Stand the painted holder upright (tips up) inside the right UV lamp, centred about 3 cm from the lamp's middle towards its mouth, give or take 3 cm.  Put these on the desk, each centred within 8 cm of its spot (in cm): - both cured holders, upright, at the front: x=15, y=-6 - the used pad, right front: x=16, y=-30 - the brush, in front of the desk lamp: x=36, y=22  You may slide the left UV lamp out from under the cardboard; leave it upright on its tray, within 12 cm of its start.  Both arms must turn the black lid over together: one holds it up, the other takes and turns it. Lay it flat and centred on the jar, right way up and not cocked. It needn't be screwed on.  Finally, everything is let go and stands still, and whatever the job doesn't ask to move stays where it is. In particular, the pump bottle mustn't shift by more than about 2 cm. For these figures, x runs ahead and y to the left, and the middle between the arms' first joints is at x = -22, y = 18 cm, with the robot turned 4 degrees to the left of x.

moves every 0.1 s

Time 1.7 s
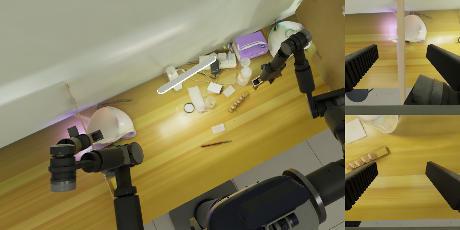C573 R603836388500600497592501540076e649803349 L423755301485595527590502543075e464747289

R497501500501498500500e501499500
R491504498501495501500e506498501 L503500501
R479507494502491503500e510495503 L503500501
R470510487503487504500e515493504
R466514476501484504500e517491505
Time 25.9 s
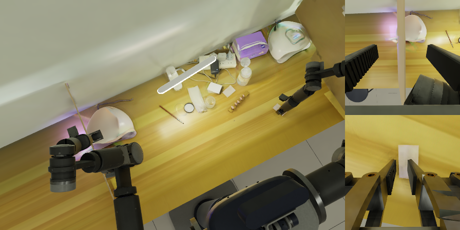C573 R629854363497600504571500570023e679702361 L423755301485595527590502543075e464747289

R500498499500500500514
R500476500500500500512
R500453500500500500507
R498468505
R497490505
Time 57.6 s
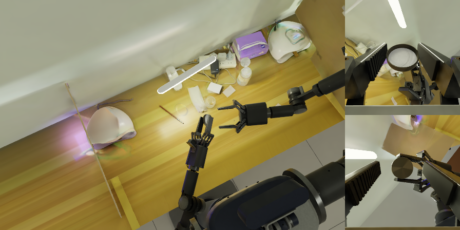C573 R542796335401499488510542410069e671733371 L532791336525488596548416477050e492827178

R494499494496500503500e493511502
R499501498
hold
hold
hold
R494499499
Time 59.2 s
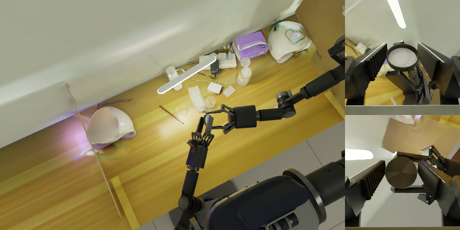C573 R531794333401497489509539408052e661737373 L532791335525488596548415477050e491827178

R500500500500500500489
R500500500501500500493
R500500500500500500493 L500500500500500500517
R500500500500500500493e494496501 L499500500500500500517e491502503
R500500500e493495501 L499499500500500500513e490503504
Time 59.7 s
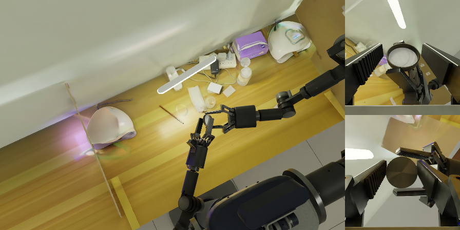C573 R530794333401497489509539408050e660737373 L532791335525488596547415477064e490827179

R500501499 L499499499
L496497499501500499500
L493495498501499499500
R501500500 L491496498
L493495498501498499500
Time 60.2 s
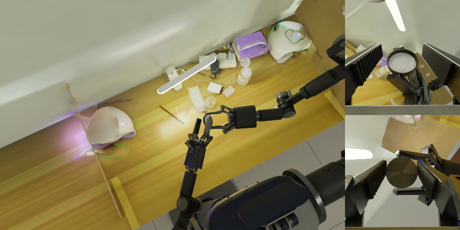C573 R531794332401497489509539408050e659736374 L530788335524486596548416475065e489827178

L495496498
L494498499e492502501
Re494495501 L496497499e487503504
Re493495501 L497497499501499500471
L496497499501499499471
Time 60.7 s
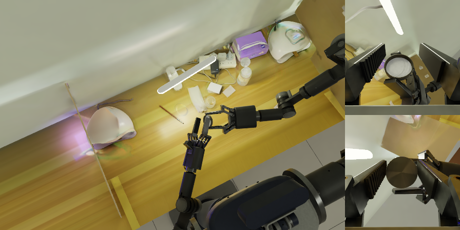C573 R531794332401497489509539408050e658735374 L528786334523484596547416475046e490827177

L495498500500499499481e488503503
L496498500e484504505
L497498499
L497498499
L497498499501499499500
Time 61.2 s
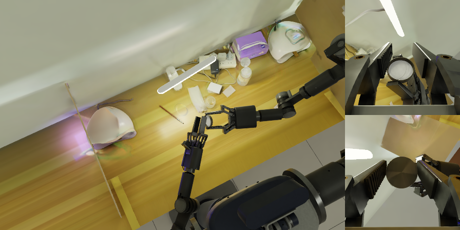C573 R531794332401497489509539408050e658735374 L526786334522484596548416475035e487827177

L498498499
L496500500e486503505
Re494496501 L497498500e479505507
Re493495501 L498498499
L498498499
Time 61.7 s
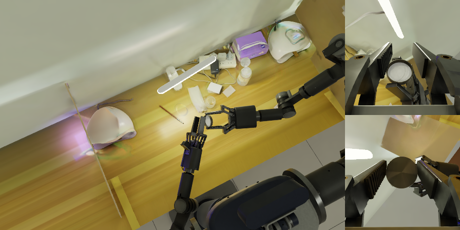C573 R531794332401497489509539408050e656734374 L525785333521484596547415475035e487828177

L498498499
L498498500
L498498500501499500500
L498498499
L496499500e489502503
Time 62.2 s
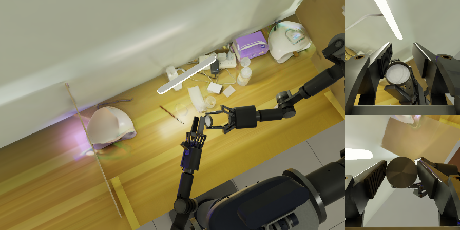C573 R531794332401497489509539408050e656734374 L524784333520483596547415475035e487827177

L498498500e484503506
L500498499
hold
hold
hold
R500502499504499498490e500494500 Le502500499
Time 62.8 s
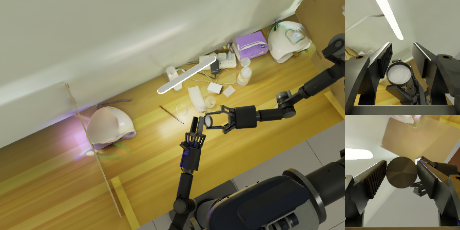C573 R531794332401498488510540409050e656732374 L524784333520483596548416475035e484828177

R501507496513495494490e501481499 Le503499499
R504513497524491490490e503465496
R508519506533489486490e505453493
R514522519538489484490e507446489
R520519533540491484490e508445485
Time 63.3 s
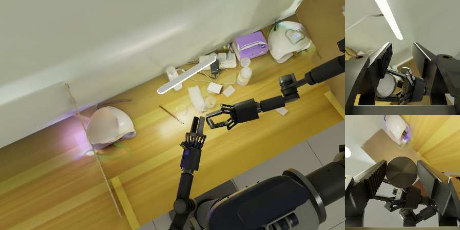C573 R536806336407531479537576446050e658714371 L524784333521483596547416475035e485828177

R522514541537493485490e509450483
R520508540529495488490e509461484
R513501529518497493490e506476489
R504498512507499497490e503490495
R500498503
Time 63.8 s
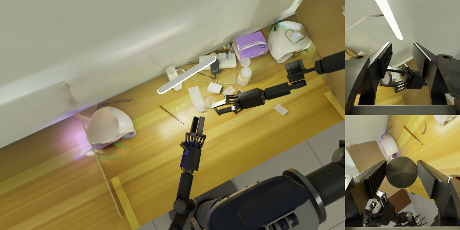C573 R543810350415551488552583480050e660699365 L524784333521483596547416475035e485828177

hold
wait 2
R500504501502499499490e497500501 Le505499498
R500516502509495494490e488498501 Le505499498
R501530503518490488490e475494501
R501537507525485484490e464491500
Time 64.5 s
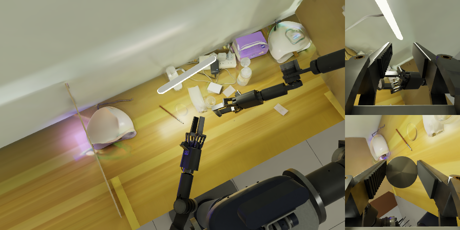C573 R545820351423563491564577502050e654697365 L524784333520483596547416475035e486828177

R504541510529481481490e455490498
R506539514532478479490e450489495
R508534517532477478490e448490492
R508527521531476478490e449491489
R508518521528477479490e453492487
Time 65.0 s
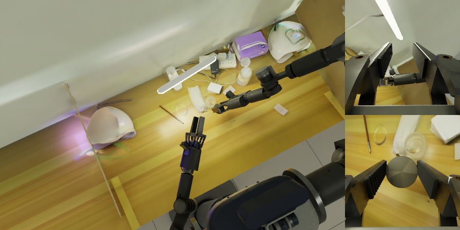C573 R550838363454588512570528566050e630692361 L524784333520483596547416475035e486828177

R507511520523480481490e459494487
R503504514517484486490e469496489
R501501509510491492490e481498493
R499500502504497497490e492499497
hold
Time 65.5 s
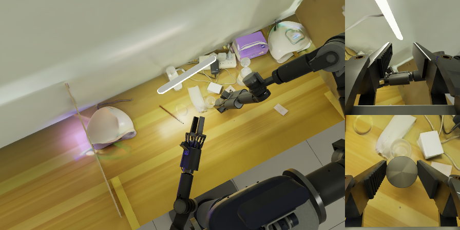C573 R552840369466591524558500581050e618690357 L524784333520483596547416475035e486828177

hold
hold
hold
R496503503 Le505499498
R491506506 Le505499498
R489506508
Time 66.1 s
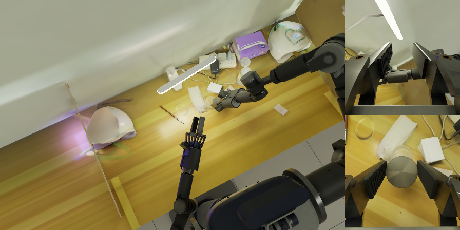C573 R548840370466591525558500582050e616691357 L524784333520483596548416475035e487827176

R490507507
R492506505
R492506505
R491506506
R490506507e500511506
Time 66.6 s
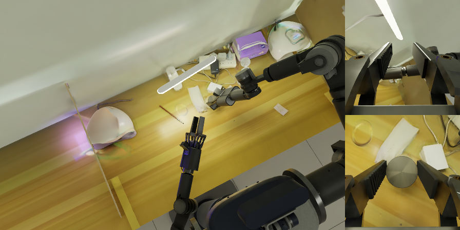C573 R543843374466591525557499582050e613695357 L524784333520483596547416475035e487827176

R490507507e502513507
R492506505
R497507502
R499508500
R500506499500499500514
